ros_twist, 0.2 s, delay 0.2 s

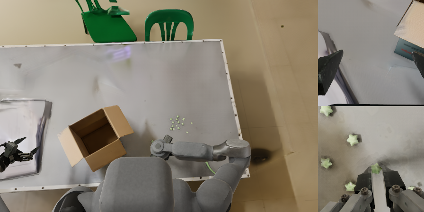R 284 -73 22, 8 -4 -100, -49 -87 0, 15. L 305 582 274, 71 -38 -59, -49 -87 -3, 88. Camera -1 -36 1453, 39 -1 -92, 0 -100 1

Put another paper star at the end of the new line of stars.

right_twist: {linear: {x: 0.002, y: -0.003, z: -0.028}, angular: {x: -0.01, y: -0.01, z: 0.00}}
right_gripper: {position: 0.013}
left_twist: {linear: {x: 0.000, y: 0.000, z: 0.000}, angular: {x: 0.00, y: 0.00, z: 0.00}}
left_gripper: {position: 0.088}
